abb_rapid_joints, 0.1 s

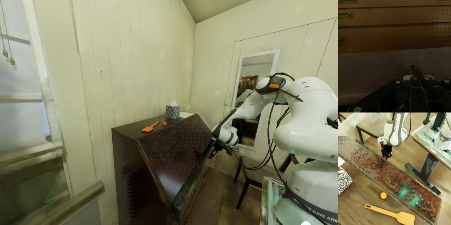R joints -71 43 34 -136 21 182 -77, 443 -255 82, 34 17 -93, -21 97 10, 0. Camera 159 568 642, 70 -68 -19, -69 -72 4
MoveAbsJ [-70.8,43.4,33.7,-136.2,20.6,181.9,-77.2], vmax, fine, tool0;
g_MoveTo 0.0;

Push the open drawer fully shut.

MoveAbsJ [-72.3,47.6,36.1,-132.9,20.3,183.1,-77.6], vmax, fine, tool0;
